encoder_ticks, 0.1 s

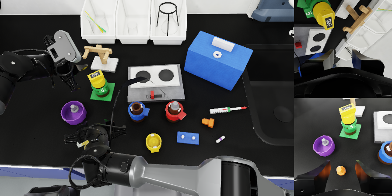R joints 81 122 -101 -46 54 -87, 207 195 130, 66 31 -68, 25 -95 -20, 51. L joints 6 79 -65 -36 45 91, 375 247 228, 66 -36 -66, 74 49 47, 34. Camera -9 4 697, 48 6 -87, 4 -100 -4
2972,3432,895,1521,2665,1059,51,2111,2952,1310,1640,2557,3079,34

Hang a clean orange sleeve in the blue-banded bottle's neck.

2987,3506,871,1506,2632,988,50,2109,2950,1307,1645,2552,3076,35
